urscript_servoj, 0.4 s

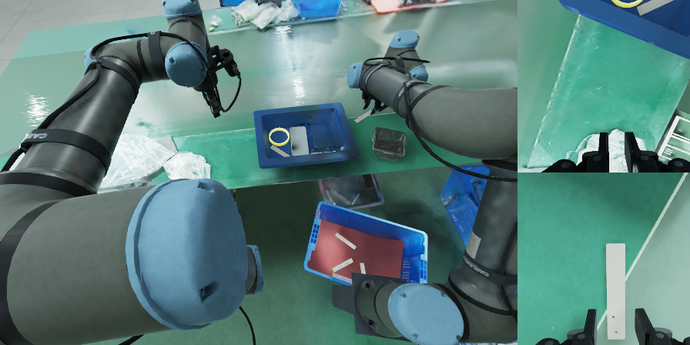R joints -82 -134 -73 -63 88 -123, 754 -314 39, -1 0 -100, 76 65 -1, 36. L joints -75 -90 -101 -79 92 70, 500 282 262, 0 0 -100, -82 -57 0, 17. Camera 23 44 797, 44 11 -89, 12 -99 -7
servoj([-1.4266, -2.3378, -1.2767, -1.1037, 1.5391, -2.1455]) # right
rq_move(149) # right
servoj([-1.3058, -1.5677, -1.7709, -1.3720, 1.5975, 1.2286]) # left
rq_move(206) # left

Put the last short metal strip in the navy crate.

servoj([-1.4087, -2.3470, -1.3348, -1.0349, 1.5390, -2.1277]) # right
